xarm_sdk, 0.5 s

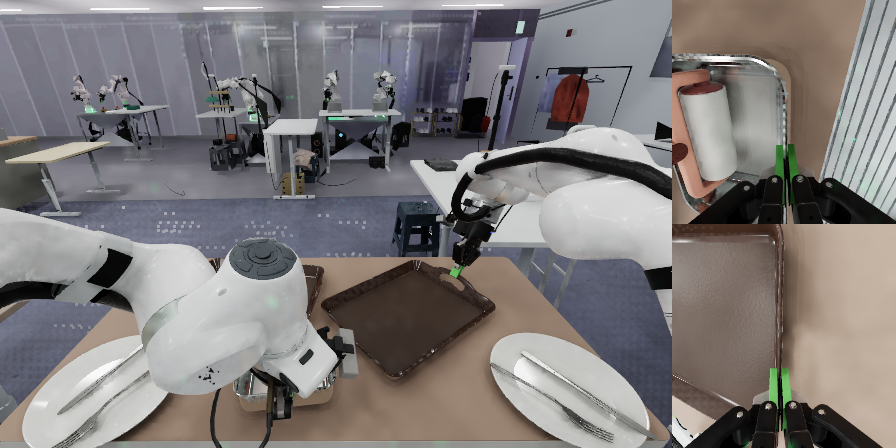R 645 -335 49, -29 41 -86, 51 -70 -50, 5. L 248 95 67, 26 3 -97, -96 -12 -26, 5. Camera -113 -2 573, 90 2 -44, 2 -100 -1
right.set_servo_cartesian([644.8, -335.5, 49.1, -149.7, -0.3, 35.8])
right.set_gripper_position(44)
left.set_servo_cartesian([248.0, 95.1, 66.8, -165.0, -0.1, -82.7])
left.set_gripper_position(50)

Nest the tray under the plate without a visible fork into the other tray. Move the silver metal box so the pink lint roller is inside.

right.set_servo_cartesian([646.2, -359.7, 50.1, -149.7, 0.2, 32.1])
right.set_gripper_position(3)
left.set_servo_cartesian([231.7, 64.3, 67.7, -165.0, -0.2, -85.8])
left.set_gripper_position(2)
